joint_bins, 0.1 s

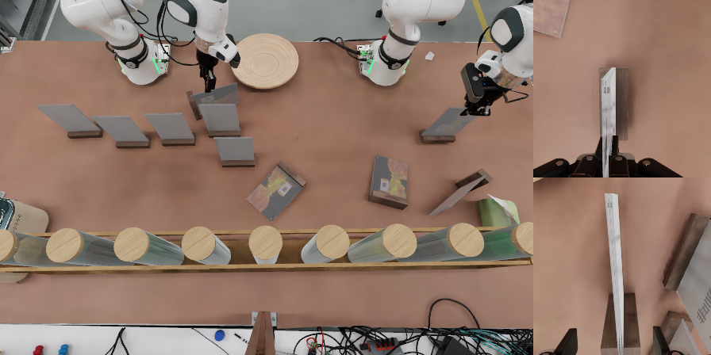R joints 26 -18 40 -150 0 125 -44, 178 -212 173, 8 -25 -96, 95 32 0, 69. L joints 0 -32 31 -160 20 132 103, 308 697 192, 1 -2 -100, -100 -2 -1, 7. Camera 874 19 1046, -35 0 -94, -1 100 0

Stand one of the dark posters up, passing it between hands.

128 128 128 128 127 128 129 198 128 128 128 128 128 128 128 0
